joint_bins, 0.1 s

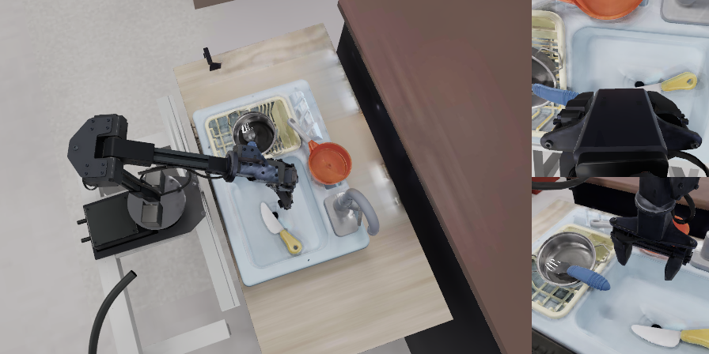R joints -19 -13 31 10 64 -28, 240 -63 152, 11 8 -99, 8 -99 -7, 51. Camera 140 -277 1036, 9 26 -96, 95 -32 0

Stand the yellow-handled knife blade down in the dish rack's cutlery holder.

123 131 126 131 129 109 203
